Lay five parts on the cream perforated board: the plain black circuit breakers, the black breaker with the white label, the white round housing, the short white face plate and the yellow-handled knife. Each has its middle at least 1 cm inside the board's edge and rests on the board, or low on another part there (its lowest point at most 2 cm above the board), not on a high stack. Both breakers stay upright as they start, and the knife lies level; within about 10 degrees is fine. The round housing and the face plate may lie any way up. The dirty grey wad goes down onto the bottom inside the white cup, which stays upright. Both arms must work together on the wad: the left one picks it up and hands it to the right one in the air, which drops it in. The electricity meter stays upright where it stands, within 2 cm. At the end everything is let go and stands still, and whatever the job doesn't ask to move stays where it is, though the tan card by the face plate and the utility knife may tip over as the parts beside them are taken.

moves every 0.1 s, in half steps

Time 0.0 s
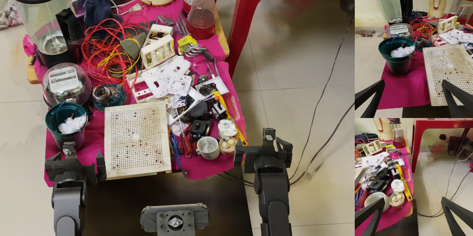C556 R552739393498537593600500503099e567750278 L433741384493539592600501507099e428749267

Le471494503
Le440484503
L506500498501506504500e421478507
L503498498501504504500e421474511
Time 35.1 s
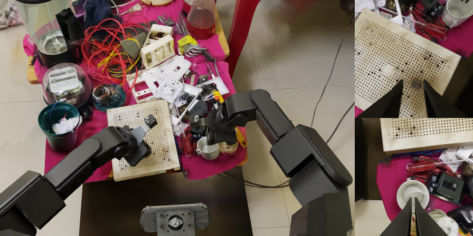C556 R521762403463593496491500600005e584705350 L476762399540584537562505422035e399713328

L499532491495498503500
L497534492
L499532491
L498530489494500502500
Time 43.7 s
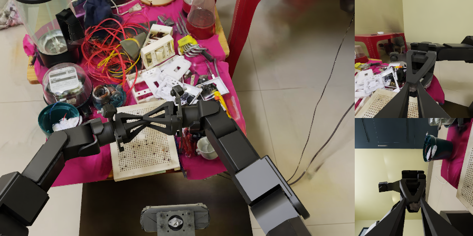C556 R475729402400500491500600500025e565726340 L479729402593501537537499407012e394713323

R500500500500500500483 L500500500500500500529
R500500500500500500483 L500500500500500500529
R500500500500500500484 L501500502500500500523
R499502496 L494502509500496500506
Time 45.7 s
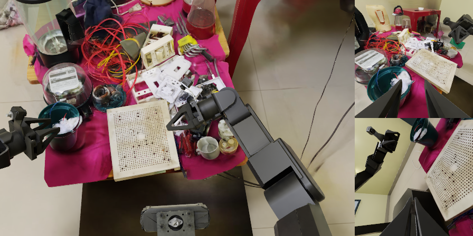C556 R492737400412534468515585551005e573715347 L414728398565532569574494433038e366692296

R584530514550472467500e546424537 L351534502477460523500
R588528517552472466500 L373576526475458521500e503510498
R585530516551472469500 L399606547477460520500e523542528
R570538512550472470500 L445630565478466514500
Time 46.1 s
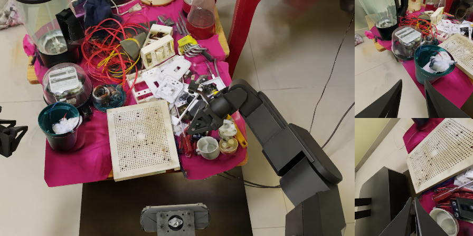C556 R507744401430564469514555582005e579705352 L391741405538551577590499456038e367692296

R564540513550472470500e528446517 L483640569481472510500
R555544511550470470500e527450516 L498604559489484505500
R559552514554468465500 L499584539493494500500
R534542509543472479500 L488564522494496502500
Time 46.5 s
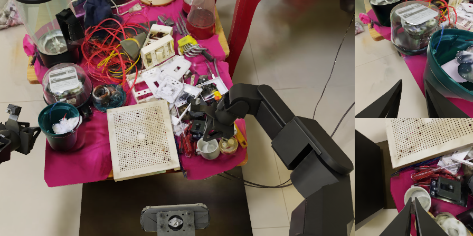C556 R518757403454587484503519598005e583699354 L392758416531555577593499464038e375701308

R514530503536476486500 L484552515494494502500
R506526498527482490500 L494536506494496502500
R499520491518484495500 L500524500
R502506499512492497500 L501516494
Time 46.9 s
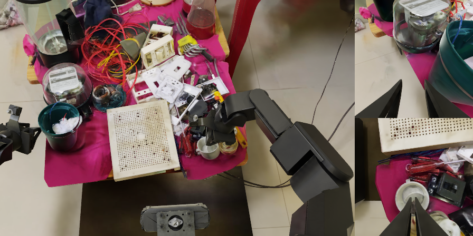C556 R520763403464593495491502600005e583702352 L391762418529556577594499465038e378702311

R496492498 L499514496
R499490498 L499514496
R503492501 L499514496
R504494499 L499512496
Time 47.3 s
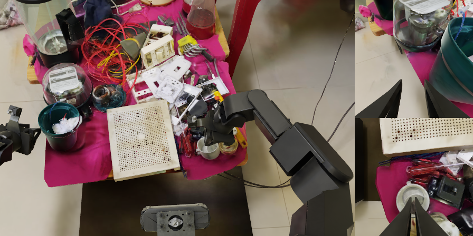C556 R519763403463593496491501600005e583703351 L390763417529557577594499466038e378702311

R504494499 L501508497
R506496501 L503506498
L502504499
hold
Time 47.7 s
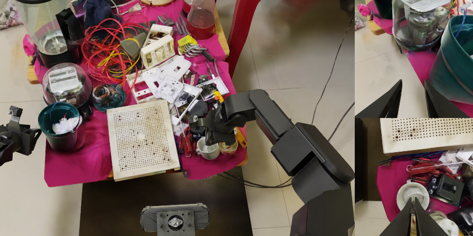C556 R520762403463593496491500600005e584702351 L391763417529557577594499465038e378702312

hold
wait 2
R500500500500500500534
R500498500500500500534
R498500501500500500521
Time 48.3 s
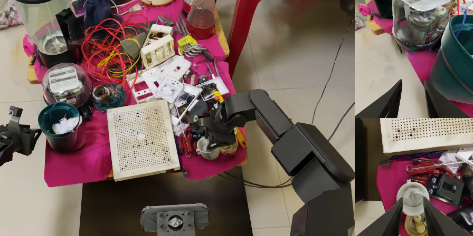C556 R520762403463593496491500600037e584702351 L391763417529557577594499466038e378702312

R498498501500498500505
hold
hold
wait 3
R500490500
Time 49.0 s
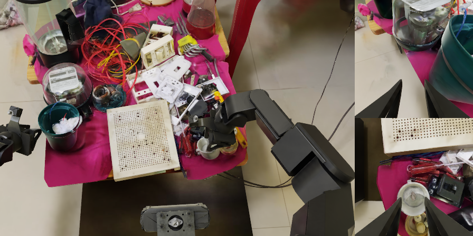C556 R520762403463593496490501600040e584702351 L391763417529557577594499466038e378702312

R501480502
R489462553502520506500
R483446605504538509500
R483466598502538511500
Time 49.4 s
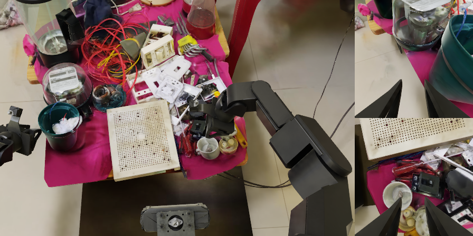C556 R519756414460591503506499600040e582699354 L391763417529557577594499466038e378702312

R477496560499528510500
R492528520498518504500
R498538501496512501500
R498524494
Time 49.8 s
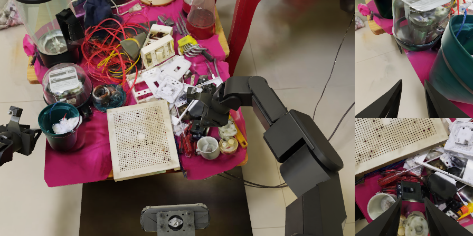C556 R517758420457590508518499598040e578699356 L391763417529557577594499466038e378702312

R497512495
R496504498
R496504498
R494504499
R496504498
R496504498
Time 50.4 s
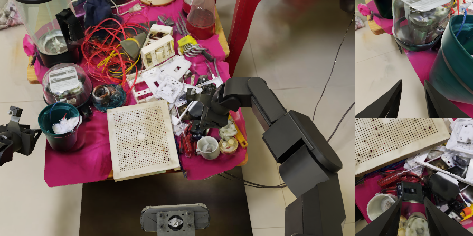C556 R517758420457590508518500598040e577699356 L391763417529557577594499466038e378702312

R499504498
R499504498
R499504498
hold
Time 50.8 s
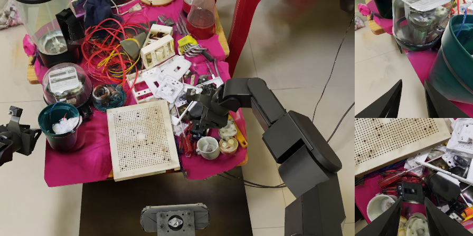C556 R516759420457590508518500598040e577699356 L391763417529557577594499466038e378702312

hold
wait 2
L513500501500502500468
L524500501500500500468
L540498503502502499481
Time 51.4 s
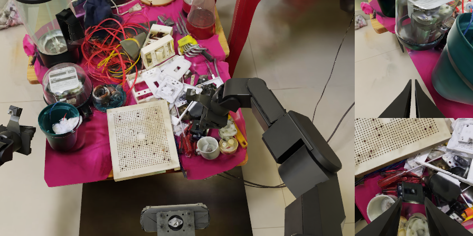C556 R516759420457590508518500598040e577699356 L390763418526558577595500468003e378702312

L560494504503506498500
L559496502503506498505
L554494503503506498500
L542492501
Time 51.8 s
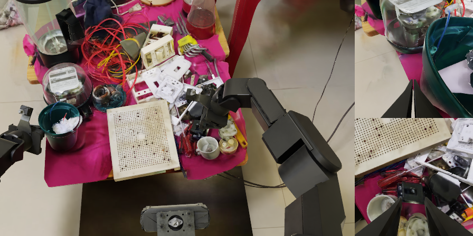C556 R516759420457590508518500598040e577699356 L397764418527558577594500467002e379704311

L537494502
L536496500
L533494502
L514462493
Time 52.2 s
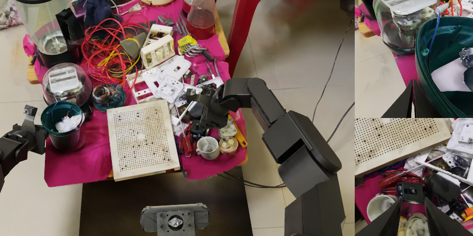C556 R516759420457590508518500598040e577699356 L400764418527559576594500466002e378704310

L497432488501500497500
L477376479
L452340474507498500500
L510346482509496503500
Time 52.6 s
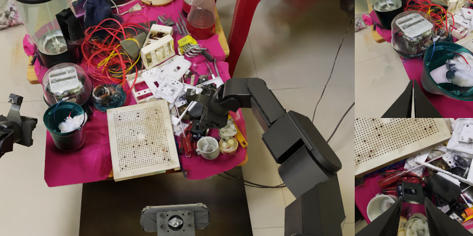C556 R516759420457590508518500598040e577699356 L394744414523560576596499471002e373699305

L583372491507498503500
L675414505507510496500
L701438514508510495500e550558546
L692470534507508496500e573568572
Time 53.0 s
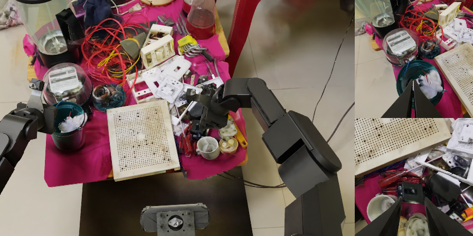C556 R516759420457590508518500598040e577699356 L417733416520561577597501474002e377702308

L682482548507506493500
L652506568505502497500
L639528576
L618556585498496501500
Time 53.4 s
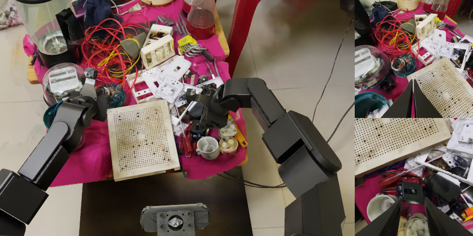C556 R516759420457590508518500598040e577699356 L448735428523558578596499472002e396711325

L609564586497492502500
L610562588497494499500
L610560588497494499500
L572562570497494502500
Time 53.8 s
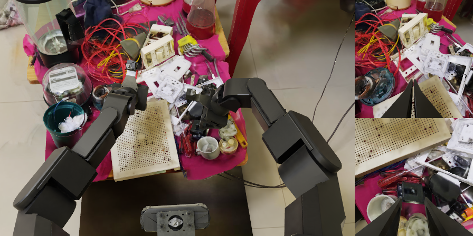C556 R516759420457590508518500598040e577699356 L473746445522558579597498475002e419713341

L541562552495496503500
L506556532496496505500
L488544525496494505500
L490520514
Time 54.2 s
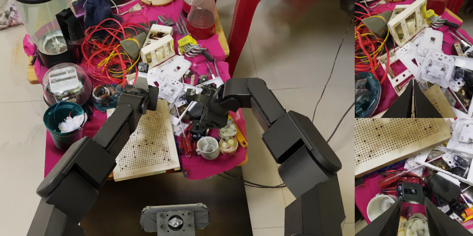C556 R516759420457590508518500598040e577699356 L476757450519560578597499477002e430710346

L501502509
L508490504
L504488507
L502490506
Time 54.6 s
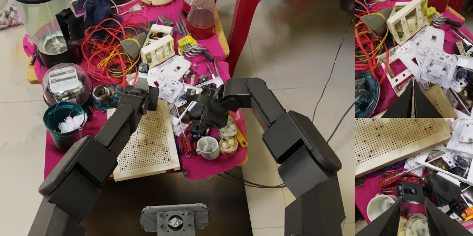C556 R516759420457590508518500598040e577699356 L476757450519560578597499477002e431710347

L502490506
L502492503
hold
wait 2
L504522509496502501500
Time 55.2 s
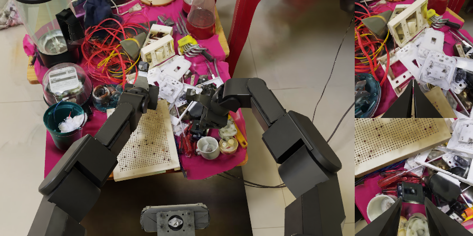C556 R516759420457590508518500598040e577699356 L477756451520560578597499476002e432709348

L506544520489504502500
L497542517488498503500
L488536510492494503500
L488538508
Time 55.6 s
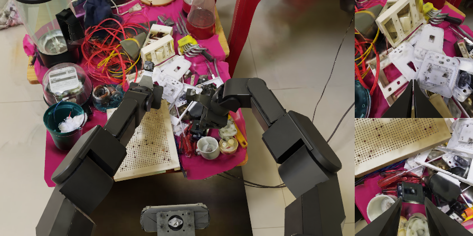C556 R516759420457590508518500598040e577699356 L479762455521562576597500474002e440704352

L489536505496496501500
L497524502
L507510503
L508506502
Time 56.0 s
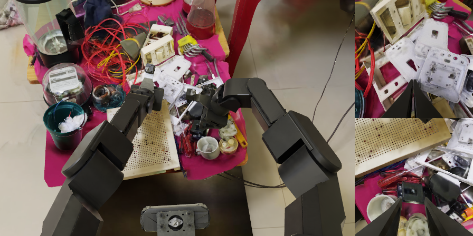C556 R516759420457590508518500598040e577699356 L480765455520563575597500475002e445701354

L509504499
L509502499
L508502502
L513502501
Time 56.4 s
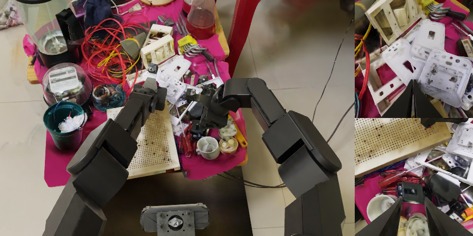C556 R516759420457590508518500598040e577699356 L482765456519563575597500475002e448700355

L514500500
L514500500
L508500502
hold
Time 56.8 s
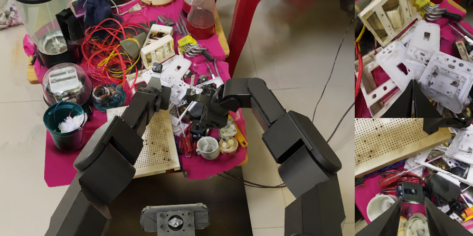C556 R516759420457590508518500598040e577699356 L485765456520563575597500475002e452698356

hold
L494504499
L494504499
L494502499
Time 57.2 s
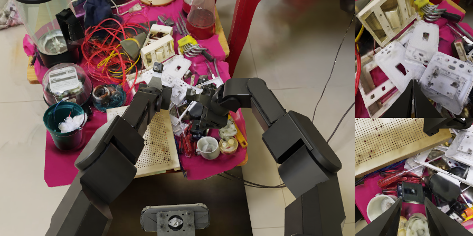C556 R516759420457590508518500598040e577699356 L486764456520563575597500475002e453697356

L494502499
hold
L501496502
hold
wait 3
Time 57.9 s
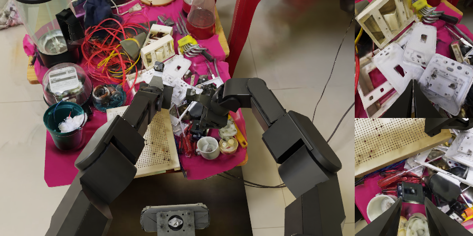C556 R516759420457590508518500598040e577699356 L486764456521563575597499474002e453697356

L496502501
L496502501
L494504499
L496506498
L492498496
L488494493
L483460478506500498500
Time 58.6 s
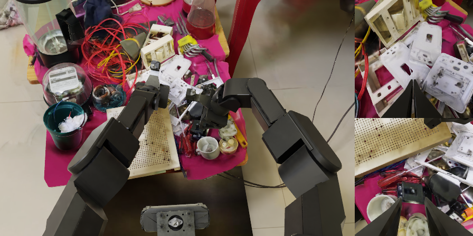C556 R516759420457590508518500598040e577699356 L482763455517564575597500478002e446701354

L482436462506498498500
L485396438516498495500
L480364422521496496500
L464368394523494495500
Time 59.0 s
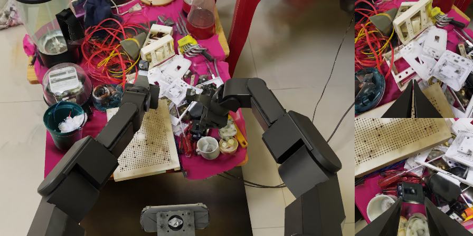C556 R516759420457590508518500598040e577699356 L474752447512562578599501484002e428711344

L444378371523492495500e370560401
L424402351523490495500e370558386
L413416346522488493500
L415422348522490493500
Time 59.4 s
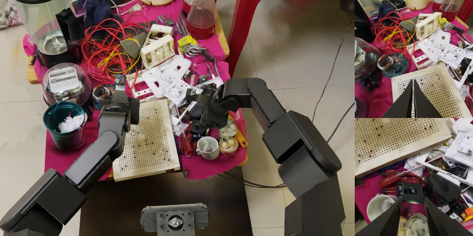C556 R516759420457590508518500598040e577699356 L458740425504554584600502494002e408720328

L421428358520492494500
L431436373518494495500
L434440385517492496500
L439450396515492497500
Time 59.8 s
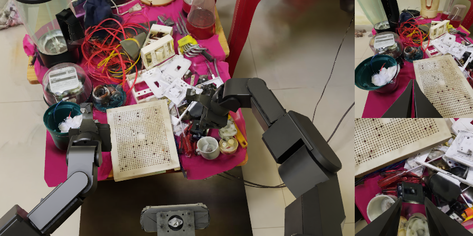C556 R516759420457590508518500598040e577699356 L442731400498547588600501502002e391721308

L445456409513494498500
L462464434511496498500
L470468450509496499500
L485476477506498498500e493502471
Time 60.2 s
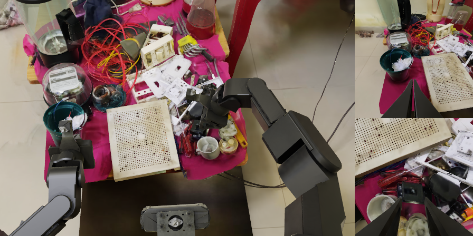C556 R516759420457590508518500598040e577699356 L434727389495543590600500506002e384720296

L496484491e500506486
L499488498
L502490499
L503490498
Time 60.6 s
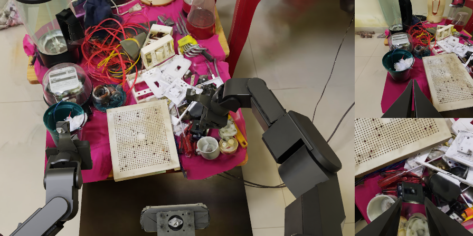C556 R516759420457590508518500598040e577699356 L433726388494542591600500506002e383720295

L503490498
L502494499
hold
hold
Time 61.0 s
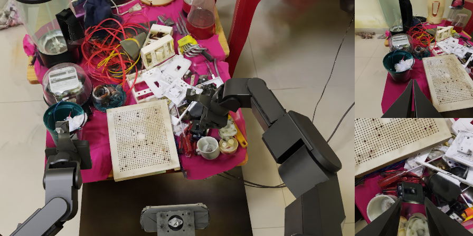C556 R516759420457590508518500598040e577699356 L433725388494541591600500506002e383720294

hold
hold
R494512499500496500518
R492522498500492500518
R493518500499494498511
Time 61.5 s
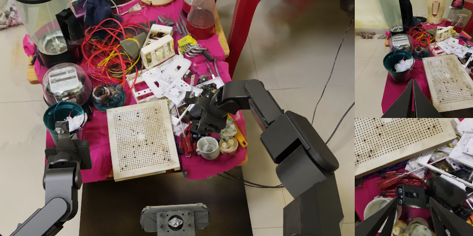C556 R515762419456589506516501599056e576700356 L433725388494541591600500506002e383720294

R497514502
R499510506
R502510506
R499508506
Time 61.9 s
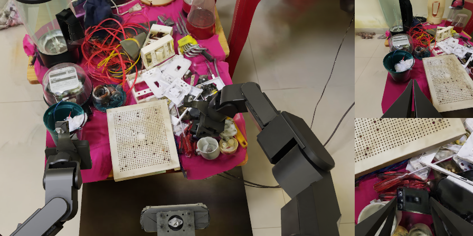C556 R514765419456590506515501599058e573700357 L433725388494541591600500506002e383720294

R499508506
R499508506
R502506506
R503502505
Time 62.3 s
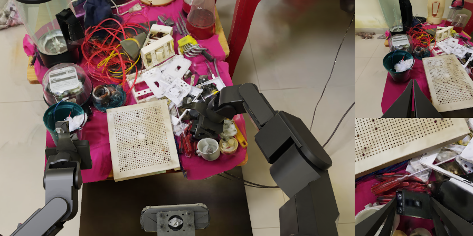C556 R513767419455589506515501599058e572700357 L433725388494541591600500506002e383720294

R505500504
R505500504
R502500503
R504500502
R502500503
R502500503
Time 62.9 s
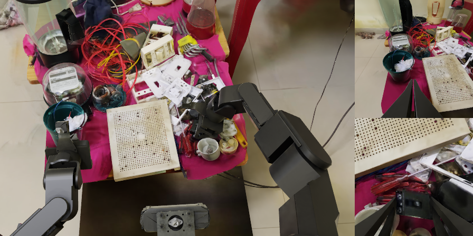C556 R513767419456590506514501599058e572699358 L433725388494541591600500506002e383720294

R504500502
hold
hold
R503500501500500500460
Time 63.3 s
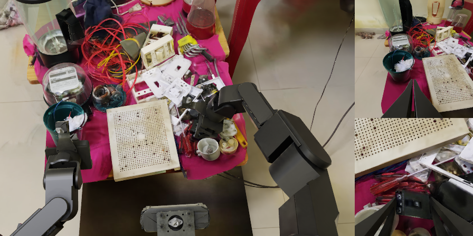C556 R514767419456590506515501599051e572699358 L433725388494541591600500506002e383720294

R503500501500500500460
R502500499500498500460
R502498499500498500460
R502500499500500500460
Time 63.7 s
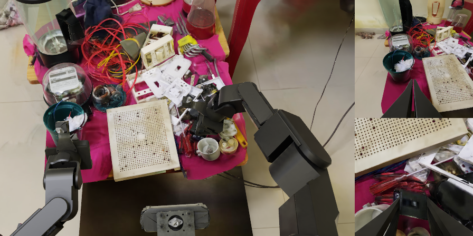C556 R514767420456590506514500599043e572699358 L433725388494541591600500506002e383720294

R500500500498500501460
R496486501
R494474502
R489450505
R483428507503498505490
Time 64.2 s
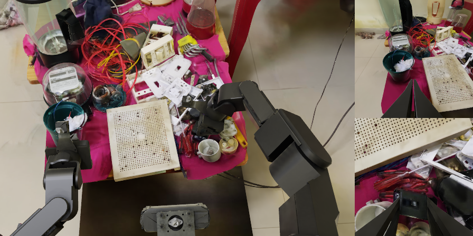C556 R514764418460592503515504599043e572699358 L433725388494541591600500506002e383720294

R482420509507498507490
R489430512509498506490
R492452510507498507490
R491468508506498506490
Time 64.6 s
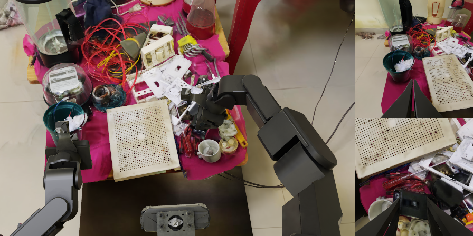C556 R514757419459591504515502599043e575698357 L433725388494541591600500506002e383720294

R491476508504498507490
R490476507504498507490
R496478508
R496478508
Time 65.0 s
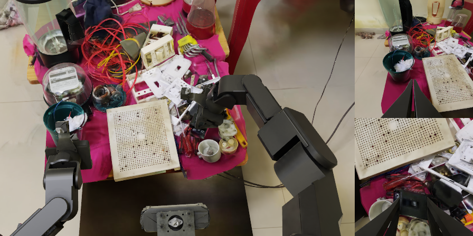C556 R513756419458591504514502599043e575698357 L433725388494541591600500506002e383720294

R494480506
R496486505
R497494502
hold
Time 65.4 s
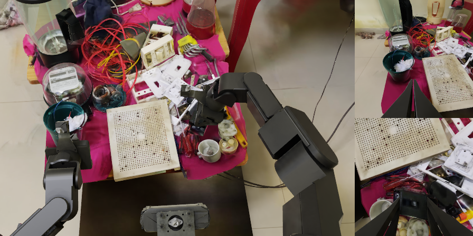C556 R513754420457590505514501599043e575698357 L433725388494541591600500506002e383720294

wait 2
R486496504499514498490
R471492510501530497490
R440490503500542500490
R423500496498550501490
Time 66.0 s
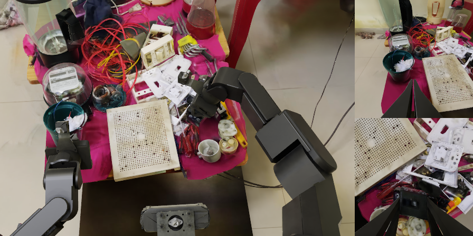C556 R510750426464591519544498590043e573701356 L433725388494541591600500506002e383720294

R404504492499550503490
R398496498501550502490
R406496502500552500490
R413504502499554498490
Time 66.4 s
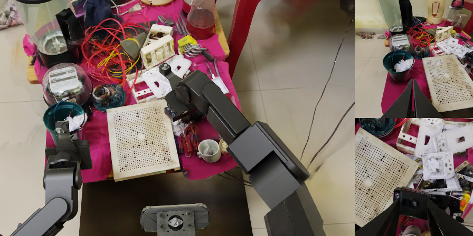C556 R496748430477591534577496563043e560708355 L433725388494541591600500506002e383720294

R418516499497554499490
R424526497496554501490
R441554498493554497490
R456570498492552496490
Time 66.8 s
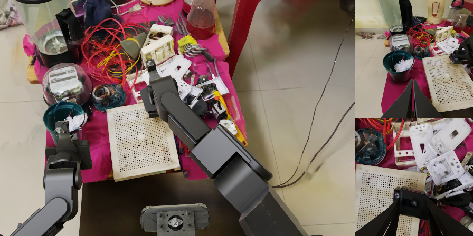C556 R483752431491590542596496527043e541710355 L433725388494541591600500506002e383720294

R477568491489528495490
R493544493492506496490
R511522502
R512522500
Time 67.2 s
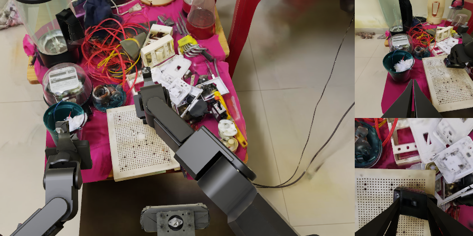C556 R480758431495592540598496521043e533709354 L433725388494541591600500506002e383720294

R508516497
R507514496e503492505
R504512495e503492505
R511508502503500493490
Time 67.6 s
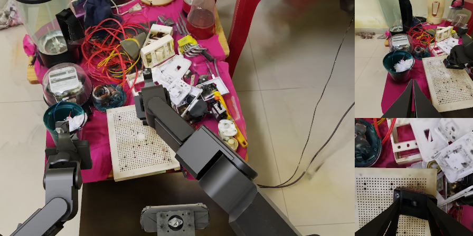C556 R480759430494592539598498520043e533708355 L433725388494541591600500506002e383720294

R508506502
R506508498
R502510496
R502508496
